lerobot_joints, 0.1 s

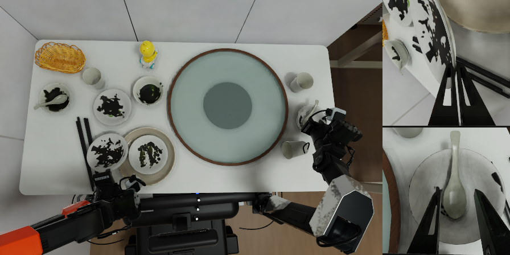R joints -27 92 -36 -14 5 -6, 311 -486 68, 69 -27 -67, -36 -93 0, 32. L joints -75 77 -43 52 41 6, 136 241 94, 66 17 -73, -72 -15 -68, 4. Camera 150 7 853, 17 -5 -98, -1 -100 5
{"right_j1.pos": -27.1, "right_j2.pos": 92.3, "right_j3.pos": -36.0, "right_j4.pos": -13.6, "right_j5.pos": 5.4, "right_j6.pos": -5.5, "right_grip.pos": 36, "left_j1.pos": -74.8, "left_j2.pos": 76.9, "left_j3.pos": -42.5, "left_j4.pos": 51.6, "left_j5.pos": 41.4, "left_j6.pos": 6.3, "left_grip.pos": 4}

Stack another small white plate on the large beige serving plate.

{"right_j1.pos": -27.1, "right_j2.pos": 92.3, "right_j3.pos": -36.0, "right_j4.pos": -13.6, "right_j5.pos": 5.4, "right_j6.pos": -5.5, "right_grip.pos": 36, "left_j1.pos": -80.9, "left_j2.pos": 80.4, "left_j3.pos": -46.0, "left_j4.pos": 48.2, "left_j5.pos": 43.4, "left_j6.pos": 7.8, "left_grip.pos": 0}
